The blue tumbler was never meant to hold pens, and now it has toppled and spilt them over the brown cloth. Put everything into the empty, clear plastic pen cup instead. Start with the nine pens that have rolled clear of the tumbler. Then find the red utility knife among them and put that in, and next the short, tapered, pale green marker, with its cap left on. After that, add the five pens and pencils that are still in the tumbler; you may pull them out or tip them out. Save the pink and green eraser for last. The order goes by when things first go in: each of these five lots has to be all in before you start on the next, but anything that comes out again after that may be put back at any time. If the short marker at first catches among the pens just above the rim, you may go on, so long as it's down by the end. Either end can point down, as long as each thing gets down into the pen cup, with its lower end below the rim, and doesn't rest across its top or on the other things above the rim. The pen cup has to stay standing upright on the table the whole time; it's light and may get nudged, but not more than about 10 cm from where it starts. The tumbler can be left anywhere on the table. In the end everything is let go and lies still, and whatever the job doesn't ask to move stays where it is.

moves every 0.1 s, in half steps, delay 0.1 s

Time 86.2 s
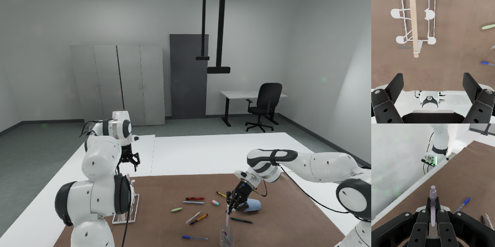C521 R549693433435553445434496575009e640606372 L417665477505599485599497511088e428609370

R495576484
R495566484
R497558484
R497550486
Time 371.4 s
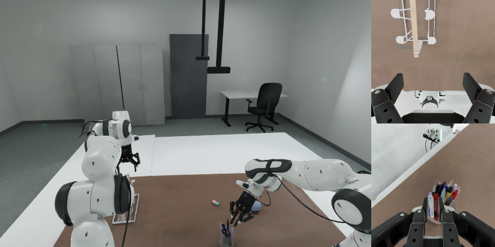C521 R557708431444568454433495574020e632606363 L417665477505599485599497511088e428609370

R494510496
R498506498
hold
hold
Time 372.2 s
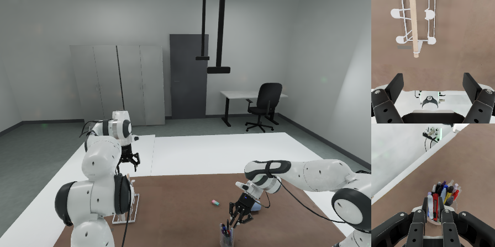C521 R556710431443568454433494574020e632606364 L417665477505599485599497511088e428609370

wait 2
R508478505
R515456511
R521440521495508490500
R524428530492516475500
R521436538491522461500
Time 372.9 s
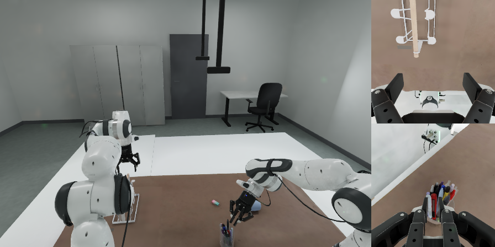C521 R556707433442567454435495576020e633606363 L417665477505599485599497511088e428609370

R521448542489524453500
R517460549489526449500
R512472557490528447500
R507484569489528449500
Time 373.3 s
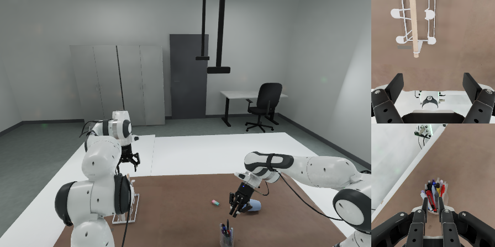C521 R557700439449575458446510584020e632606363 L417665477505599485599497511088e428609370

R502492582489530449500
R497504598491532451508
R492512610491532451508
R488520615493534453513
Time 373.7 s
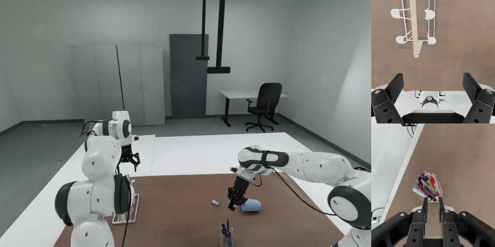C521 R557698447461584462464524590024e631606368 L417665477505599485599497511088e428609370

R484522619493534455506
R488516593496524468506
R488518593498524468506
R489520597500526466505
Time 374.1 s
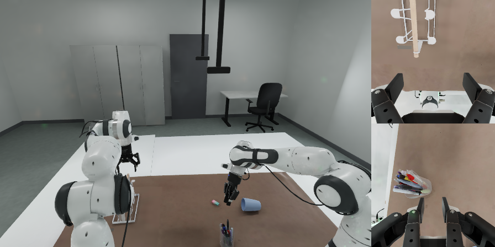C521 R554701460471589464483532593033e629608382 L417665477505599485599497511088e428609370

R490516584502524470505
R484520589502526470506
R481526595502528468505
R484524587504524470505
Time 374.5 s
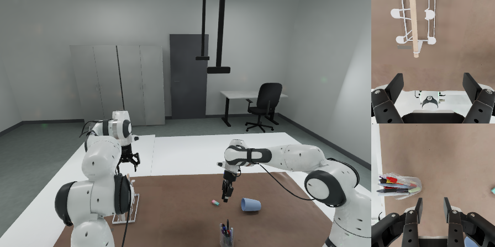C521 R553705470479592467499534594041e627612393 L417665477505599485599497511088e428609370

R482528591504526470505
R485534597504528468505
R490528586504526470505
R490532590504528468500
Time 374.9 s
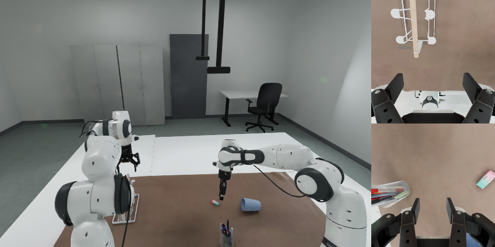C521 R550710480487594470516532593048e624618403 L417665477505599485599497511088e428609370

R490536594506530466500
R494528582506526470500
R492534584508528470500
R494540588510532467500
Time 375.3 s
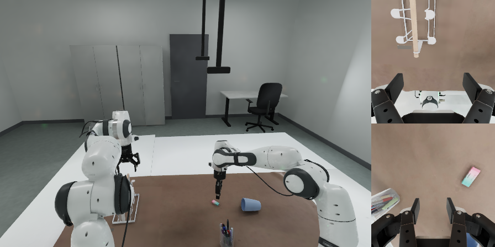C521 R548717489495596472531528591049e619625413 L417665477505599485599497511088e428609370

R499528576510528473500
R497536576512530471500
R499542578512534467500
R501546578517538463500
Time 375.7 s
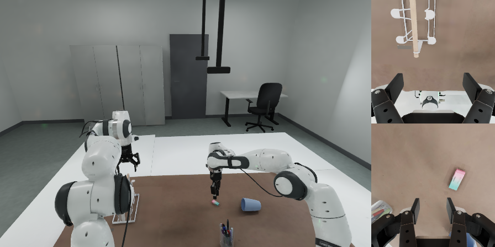C521 R547724497504597475546520586049e613634419 L417665477505599485599497511088e428609370

R499548574516538465500
R498538562516530471500
R503532550513522479500
R507524543511516485500
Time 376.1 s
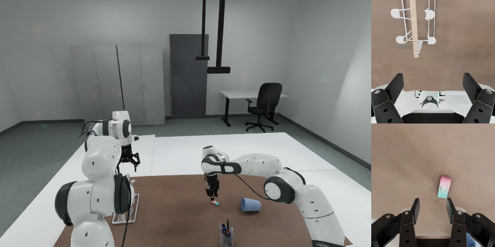C521 R545733503514597479561509579049e606643424 L417665477505599485599497511088e428609370

R513516537509512489500
R516510533509510491500
R514508531509508491500
R512508531509508491500
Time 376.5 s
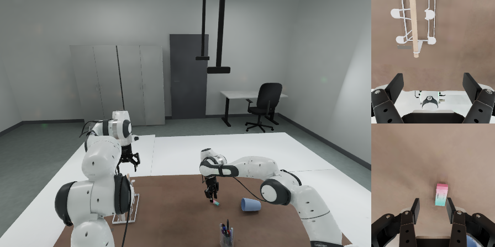C521 R545737505516596479564506576049e604647425 L417665477505599485599497511088e428609370

R508508531509506491500
R508510533511506491500
R508506533511506493500
R508502531511506493500
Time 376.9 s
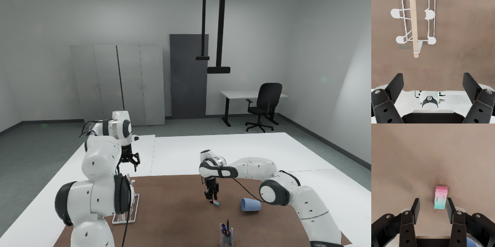C521 R545740505517596479565505576049e604648426 L417665477505599485599497511088e428609370

R508496531508506495500
R510492531508504495500
R508490531508504495500
R510490529508504495500
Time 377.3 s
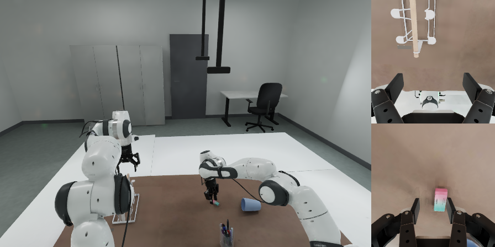C521 R545741505517596479566504575049e603649426 L417665477505599485599497511088e428609370

R506492524506504494500
R505496514504504496500
R502498506
hold
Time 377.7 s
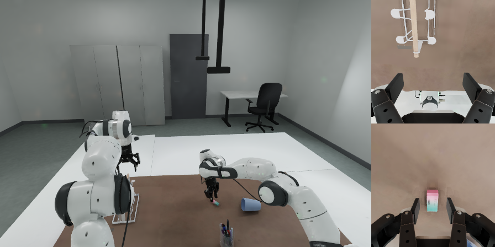C521 R546740509519597483567500574049e603650427 L417665477505599485599497511088e428609370

R500498496
R500498494
R500498496
R500498496
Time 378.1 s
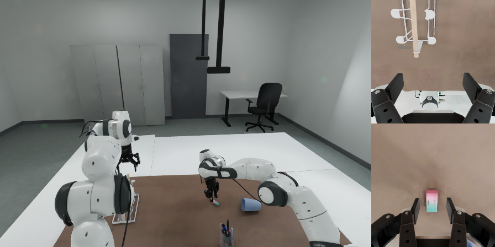C521 R546740509519597482567500574049e603651427 L417665477505599485599497511088e428609370

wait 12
R502506498
R502512498
R502518498
R502522498
R502524498
R500526498
R500522500
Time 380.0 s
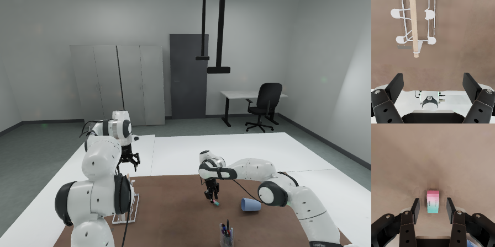C521 R547742508520596481567500574049e603651427 L417665477505599485599497511088e428609370

R498516502
R498508504
R498506504
R498504504
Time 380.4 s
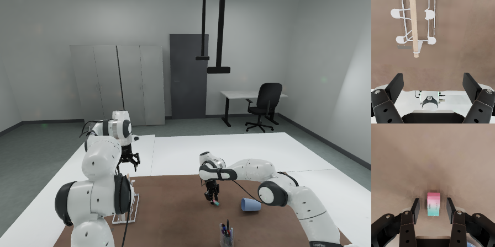C521 R547744508520596481567500574049e603651427 L417665477505599485599497511088e428609370

R498504504
R498504504
hold
hold
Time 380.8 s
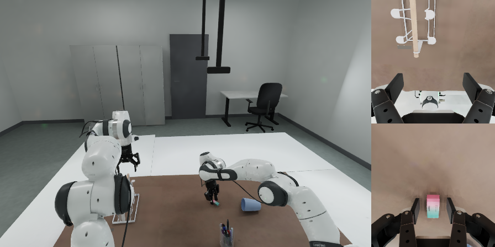C521 R547744508519596482567500574049e603651427 L417665477505599485599497511088e428609370

hold
hold
R502498498500500500460
R502498498500500500460
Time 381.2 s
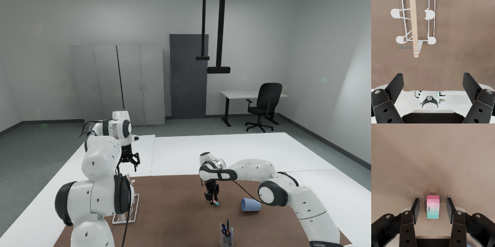C521 R547744508519597482567500574049e603650427 L417665477505599485599497511088e428609370

R502500500500500500460
R500500500500500500467
R500502500500500500480
R498502500500500500480
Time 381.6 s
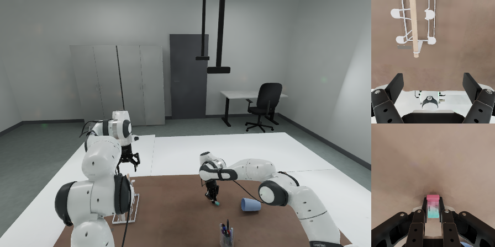C521 R547744508519597483567500574020e603650427 L417665477505599485599497511088e428609370

R498502500500500500480
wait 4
R498486500500498502490
R500472498498496504490
R503438490495490516490
R505408482490482525490
R512390467488476535490
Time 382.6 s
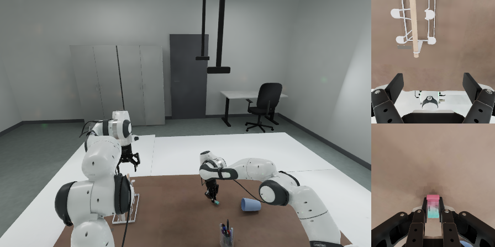C521 R546741508517597483566501575020e605648426 L417665477505599485599497511088e428609370

R515382453485472543490
R520388437485470547490
R521396427485470547490
R524406415489470547490
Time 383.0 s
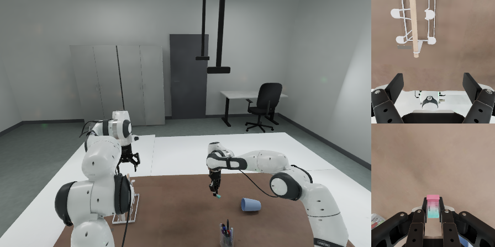C521 R548724504501598479554517583020e614636422 L417665477505599485599497511088e428609370

R524412409491470547490
R525418403493470550490
R527420402495472550490
R529424400497472550490
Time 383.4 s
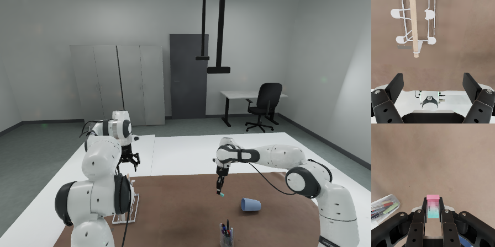C521 R550712493483595473535532588020e624623411 L417665477505599485599497511088e428609370

R529428400501474550490
R527434400503474550490
R525440403505476550490
R517452427505484538490
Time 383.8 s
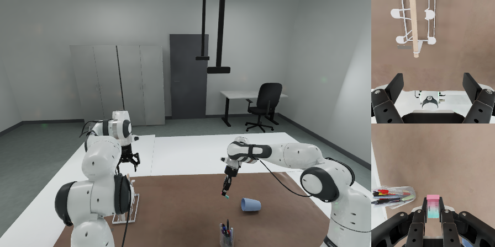C521 R554703479466588467514539591020e629614397 L417665477505599485599497511088e428609370

R515456429507484541490
R509452424507482545490
R506458442505486538490
R510456437507486541490
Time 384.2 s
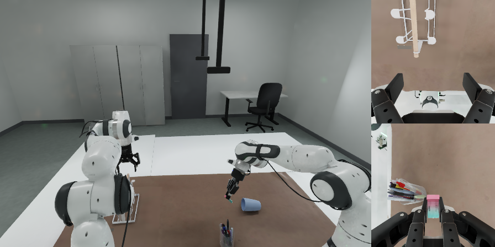C521 R557700467454582465500539592020e631609385 L417665477505599485599497511088e428609370

R509452430509484547490
R507452422510480553490
R512454419512480557490
R509460422514482559490
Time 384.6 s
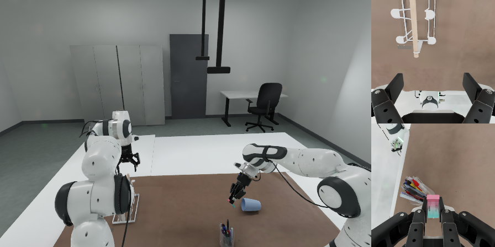C521 R559698457443573462485536592020e631607375 L417665477505599485599497511088e428609370

R505464426516484559490
R501470434518486561490
R494472441518486561490
R489476453520488562490
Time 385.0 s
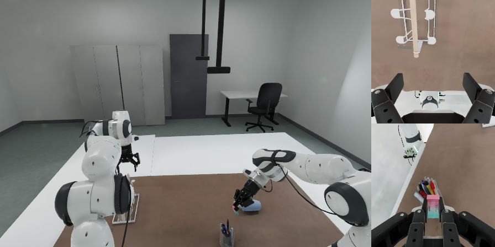C521 R561698445431560460469525592020e632606367 L417665477505599485599497511088e428609370

R487480463520490562490
R480494475518492553490
R475504486515496545490
R470506496511498537490
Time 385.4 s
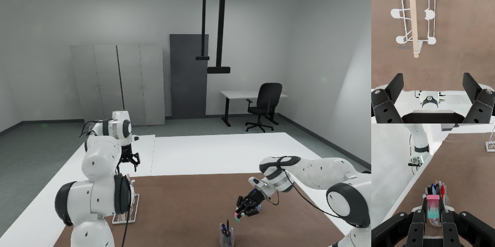C521 R562702437421546459459511591020e633606366 L417665477505599485599497511088e428609370

R468504506508498531490
R469504516506500524490
R470500524507502521490
R470498528505502516490
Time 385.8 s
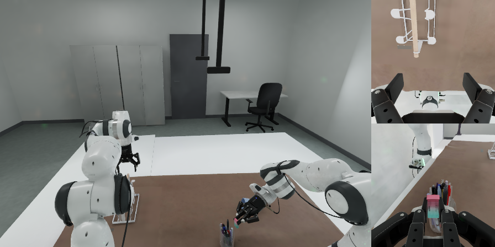C521 R561707433419540458457505590020e633606368 L417665477505599485599497511088e428609370

R470494528505502516490
R470494528505502514490
R470494528505504514490
R472494528505504514490
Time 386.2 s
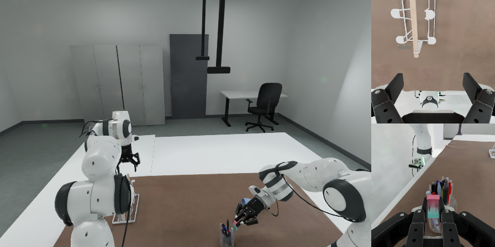C521 R560710433419540458456505590020e633606370 L417665477505599485599497511088e428609370

R472488526505504516490
R474484526505502516490
R474480528505502514490
R476478530505504514490
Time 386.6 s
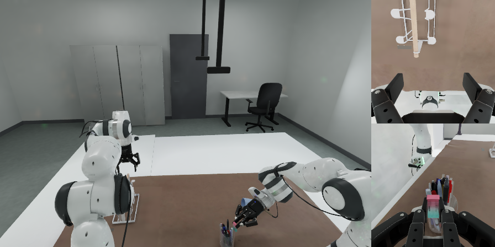C521 R560712433418540458456505590020e633606372 L417665477505599485599497511088e428609370

R476476530505504514490
R476476530505504514490
R480480527503502512490
R487484521501500508490
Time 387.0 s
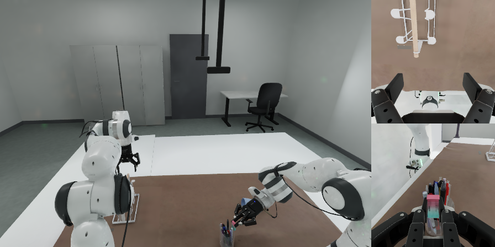C521 R558710434416538460458502591020e633606372 L417665477505599485599497511088e428609370

R491490517
R495494510
R498496502
R500496498
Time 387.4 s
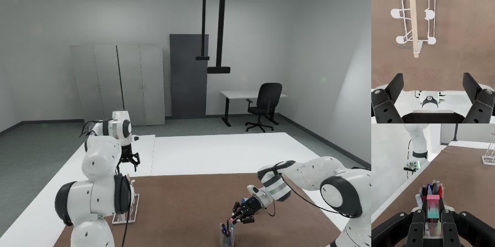C521 R556709437415536461458500591020e633606375 L417665477505599485599497511088e428609370

R502496494
R502496494
R502496496
R502498496
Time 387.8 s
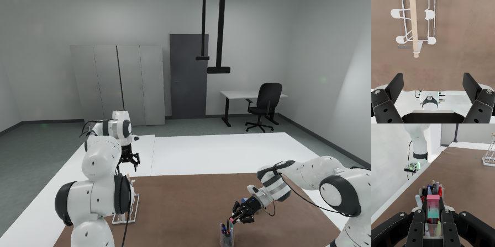C521 R556709437415535460457500590020e633607375 L417665477505599485599497511088e428609370

R502498496
R502498498
R502498498
R502498498
R502498498
R502498498
R502498498
R502498498
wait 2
R502500496
R502502496
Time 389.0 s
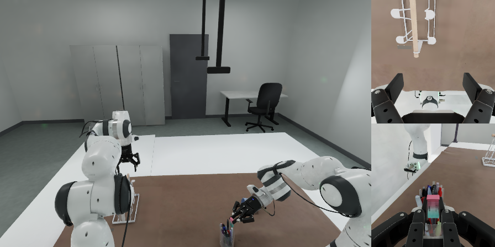C521 R556708437415535460457500590020e633606375 L417665477505599485599497511088e428609370

R502502496
R502504496
R502504496
R494510494
R487518491
R486526493
R486534495
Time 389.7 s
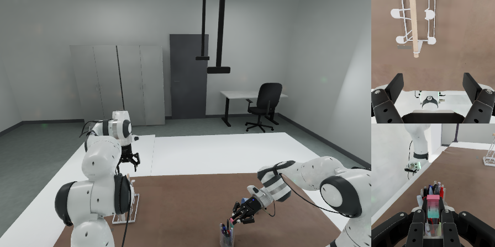C521 R556709436415535460457501590020e633606375 L417665477505599485599497511088e428609370

R488540501
R489540507
R489540509
R487536511
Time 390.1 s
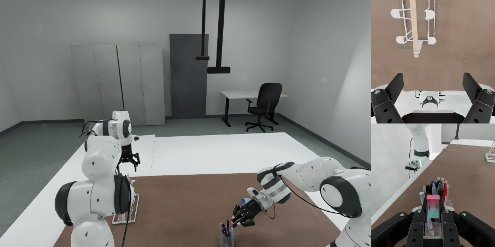C521 R556712434416536460457502590020e633607375 L417665477505599485599497511088e428609370

R487536513
R487536513
R487536513
R487536513
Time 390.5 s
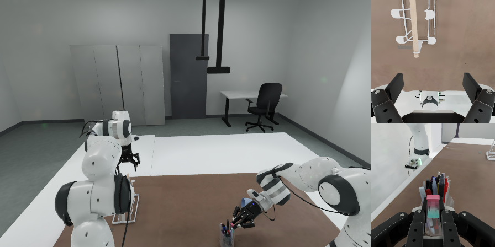C521 R557715434416536460457502590020e633607377 L417665477505599485599497511088e428609370

R487530513502500504514
R485526513502500504510
R485522513502500504510
R485518513502500504505
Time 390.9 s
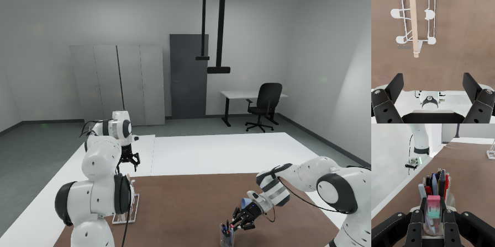C521 R557717434416536459457502590029e633607379 L417665477505599485599497511088e428609370

R485516515
R485516515
R485514513
R487510511
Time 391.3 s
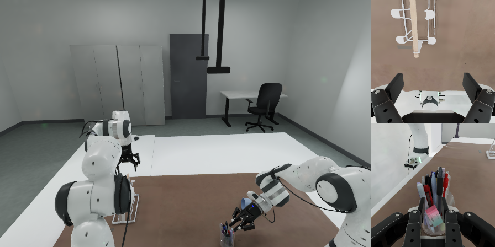C521 R556718435416536460457501590030e633607380 L417665477505599485599497511088e428609370

R491504509
R495500508
R500498504
R502496500
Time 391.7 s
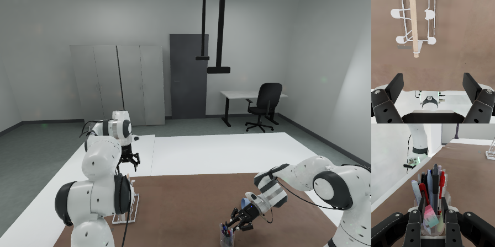C521 R555720436415535460457501590030e633608384 L417665477505599485599497511088e428609370

R502496498
R502496496
R502496496
R502496496
R502496496
R502496496
R502496496
R502496496
R502496496
R502496496
R502498496
R502500496
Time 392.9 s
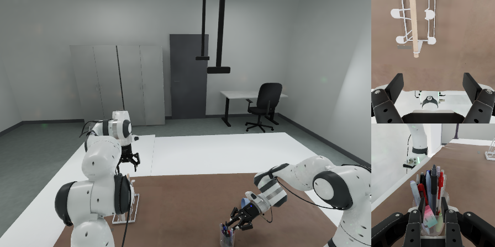C521 R555719436415535460457500590030e633608384 L417665477505599485599497511088e428609370

R502500494
R502502494
R502502496
hold
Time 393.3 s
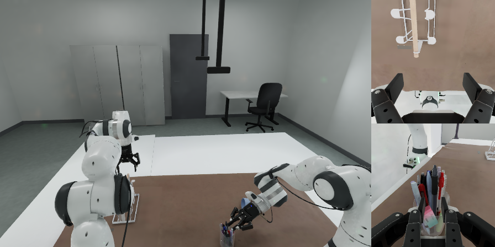C521 R555719436415535460457500590030e633608383 L417665477505599485599497511088e428609370

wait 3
R514480507
R527462514
R554426526500500500505
R580400536502500498505
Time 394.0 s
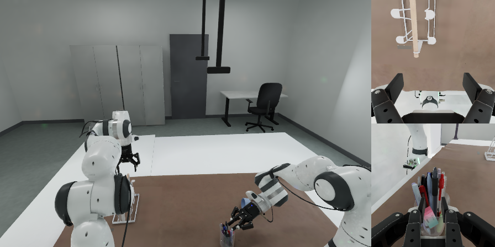C521 R556717436415534460458501591030e633608381 L417665477505599485599497511088e428609370

R599382545502498498540
R605374547502498496536
R591394542500498496540
R576418535500496494540
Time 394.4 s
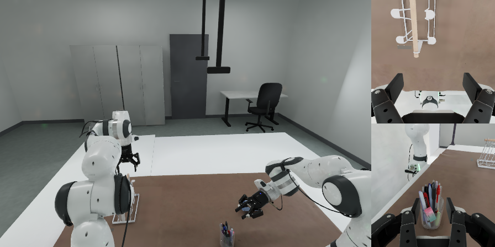C521 R568700442414534462459499591054e635606372 L417665477505599485599497511088e428609370

R549456521498496496528
R531484514498494496516
R520502507498494496500
R518508505498494496500
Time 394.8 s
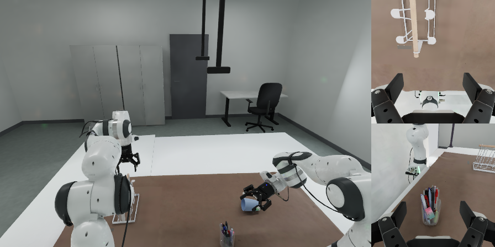C521 R573691445414534462460499591088e636606368 L417665477505599485599497511088e428609370

R518508507498494496500
R518508507498496496500
R513506509
R509504511
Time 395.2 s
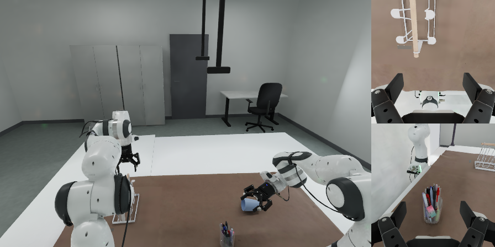C521 R574691444415536461458499591088e636606368 L417665477505599485599497511088e428609370

R505504508
R502504506
R500504504
hold
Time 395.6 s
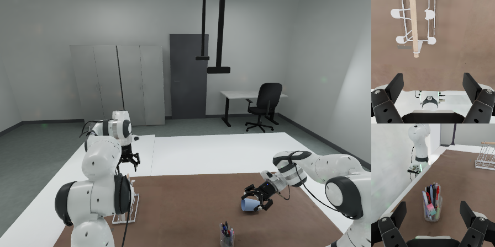C521 R576692445415536461458500591088e636606369 L417665477505599485599497511088e428609370

hold
hold
hold
hold
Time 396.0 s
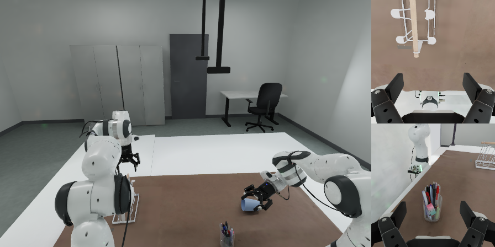C521 R576692446415535460458501591088e636606371 L417665477505599485599497511088e428609370

hold
hold
hold
hold
